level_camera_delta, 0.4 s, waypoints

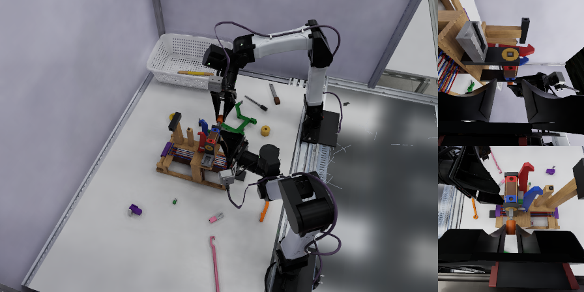R 0 864 722, -24 50 -83, -95 3 30, 20. L 8 873 634, -88 0 47, 0 -100 -1, 54. Camera 1074, -1 82 57, 100 1 0

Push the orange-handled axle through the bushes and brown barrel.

R501500502500500500480 L500500496500497500501
